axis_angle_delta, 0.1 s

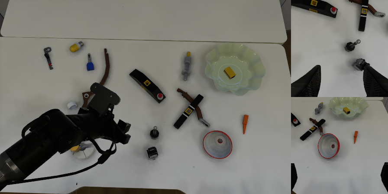R 105 -299 236, 85 9 -51, 9 -100 -2, 100. L 284 70 234, 36 -37 -86, -47 -86 18, 49. Camera 106 -16 863, 38 3 -93, 9 -100 0

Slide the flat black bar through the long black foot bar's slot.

left position: 2.0 -3.8 -2.0; rotation: 0.50 0.00 -0.87 1.9; gripper: 4.8
